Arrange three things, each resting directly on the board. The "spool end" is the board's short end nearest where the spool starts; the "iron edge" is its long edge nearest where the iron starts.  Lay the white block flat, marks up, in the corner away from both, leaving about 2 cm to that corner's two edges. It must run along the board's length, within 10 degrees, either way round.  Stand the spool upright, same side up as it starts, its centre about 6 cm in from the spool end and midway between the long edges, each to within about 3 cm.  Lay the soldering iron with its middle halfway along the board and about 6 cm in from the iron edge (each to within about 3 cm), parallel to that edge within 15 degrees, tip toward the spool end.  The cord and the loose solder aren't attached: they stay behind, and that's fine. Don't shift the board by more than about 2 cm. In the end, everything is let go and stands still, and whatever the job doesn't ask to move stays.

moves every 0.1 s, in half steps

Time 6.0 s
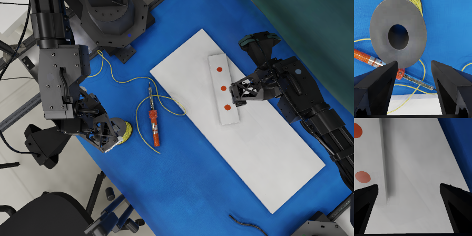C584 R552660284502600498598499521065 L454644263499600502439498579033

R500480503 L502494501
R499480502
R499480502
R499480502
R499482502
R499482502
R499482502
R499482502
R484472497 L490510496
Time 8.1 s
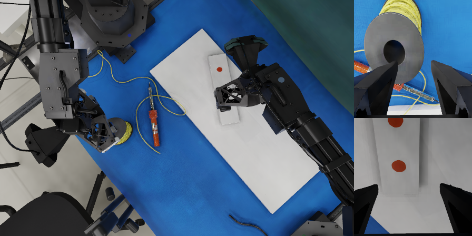C584 R541656280501600500598499518065 L451648262499600500440500580033

R490518494 L497510500
R490516494 L497510500
R490512494 L497510500
R492514493 L497510500
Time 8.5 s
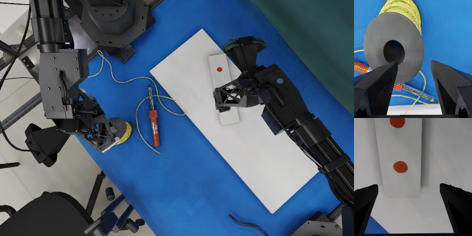C584 R540657280501600500598499518065 L451648262499600500440500580033

R491514495 L497510500
R492512493 L497508500
R492512493 L497506500
R491512495 L497506500
R491514495 L497506500
R491512495 L497506500
R491514495 L497506500
R491512495 L497506500
R493512496 L497504500
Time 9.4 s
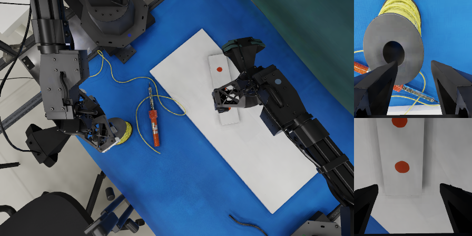C584 R540657279501600500598499519065 L451649262499600500440499580033

R495508496 L497506500
R498504499 L497506500
R500504500 L497506500
R500504500 L497506500
R500504500 L497506500
R500504500 L497506500
R501504498 L497506500
R500504500 L497506500
R500504500 L497504500
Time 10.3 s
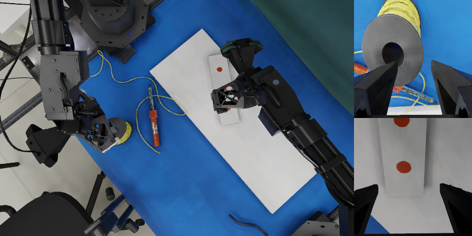C584 R539658279501600500598499519065 L451649262499600500440499580033

R500504500
R500504500
R500504500
R497518495 L498508499
R491534489 L498514499
R491542489 L498516499
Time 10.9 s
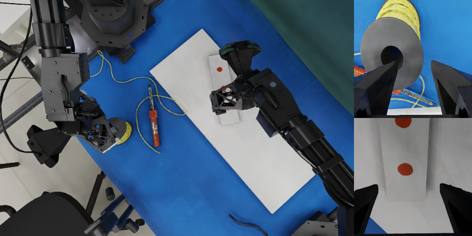C584 R538661278501600500598499519065 L450651262499600501440499580033

R495538493 L498516499
R500536497 L500516500
R501534498 L498514499
R503534500 L500514500
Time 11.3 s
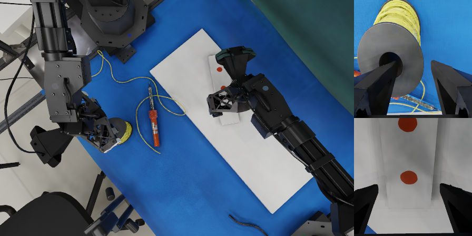C584 R538666278501600500598499519065 L450654262499600501440499580033

R503534500 L500514500
R504534498 L500514500
R503530497 L502512501
R504524498 L500510500
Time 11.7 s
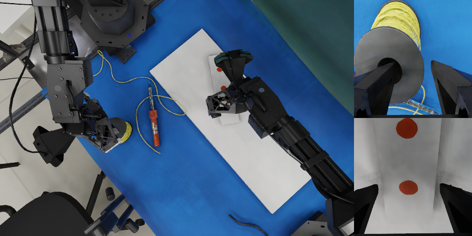C584 R538671278501600500598499519065 L450656262499600501440499580033

R501522498 L500508500
R501522498 L502508501
R504524498 L502508501
R503520497 L502506501
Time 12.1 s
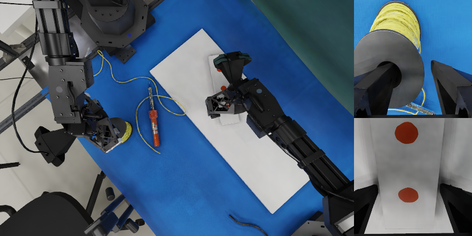C584 R538674278501600500598499519065 L450657262499600501440499580033

R503514497 L503504497501500498493
R504510498 L504502495501500498493
R501510498498502499460 L503502497500500500470
R504510498498502499460 L503502497500500500472
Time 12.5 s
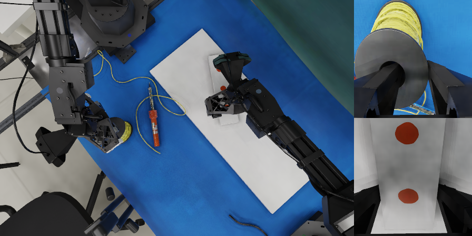C584 R537674278500600500598500518054 L451658262499600501440499580022

R505510497498500499460 L501500498500500500478
R506510500498500499460 L501500498500500500478
R504510498498500499460 L501500498500500500478
R507510498
R504510498
R504510498
R504510498
R505510497
R505510497
R505510497
R504510498
R504510498
R506510500
R504510498
R504510498
R505510497
R504492498 L501480498
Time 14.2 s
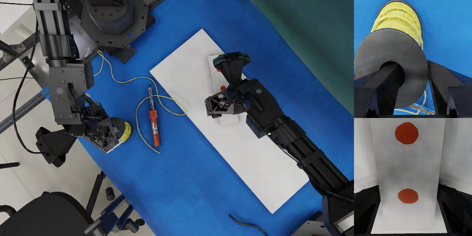C584 R537674278500600500598500518054 L451658262499600501440499580022

R503474500 L500460497
R514442493498496499490 L510422504499492502490
R521410494501492498490 L520390507494482500490
R537412487504488501490 L539402526493476499490
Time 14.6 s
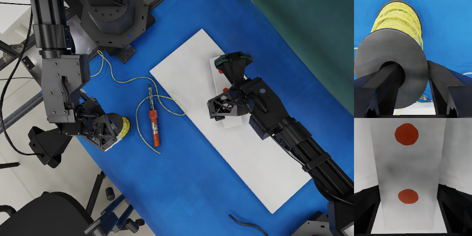C584 R539668275502600497598499522054 L452648264499600505436496577022

R555434476506484502490 L554430542491474498490
R567458468506486502490 L562454551493472499490
R571474467504486501490 L561470561496472499490
R570482465504486501490 L561482567496472499490
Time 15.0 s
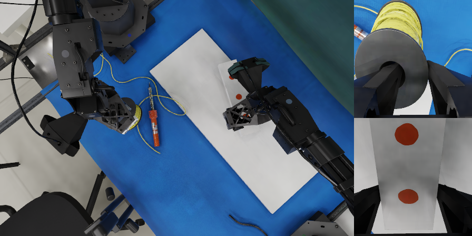C584 R549663268502600497595499532054 L461642273498600502425497566022

R568488461504484501490 L561488567496472499490
R547490477503492503490 L540490543497482500490
R547492477503492503490 L538490541498484499490
R556494469502488501490 L543492551498482499490
